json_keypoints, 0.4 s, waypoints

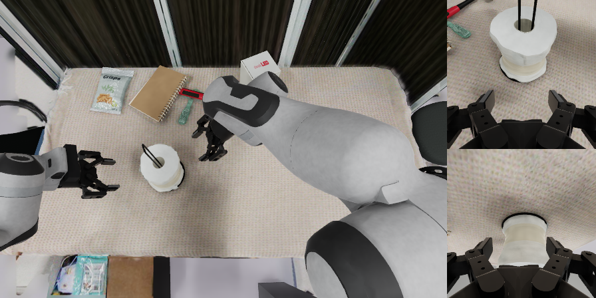R 530 57 119, -18 64 -75, -96 -28 -2, 72. L 449 316 118, 18 -63 -75, -96 -28 0, 72. Camera 212 -20 885, 37 0 -93, -3 -100 -1
{"right": {"points": [550.8, -20.1, 208.5, 573.8, 69.6, 119.5, 485.6, 43.8, 118.1]}, "left": {"points": [427.1, 391.8, 208.1, 404.5, 302.9, 118.0, 492.7, 328.3, 117.6]}}

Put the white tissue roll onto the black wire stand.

{"right": {"points": [548.6, -29.4, 211.1, 570.6, 59.3, 120.8, 482.5, 33.6, 120.7]}, "left": {"points": [425.8, 396.3, 210.5, 403.1, 307.3, 120.7, 491.3, 332.9, 120.0]}}
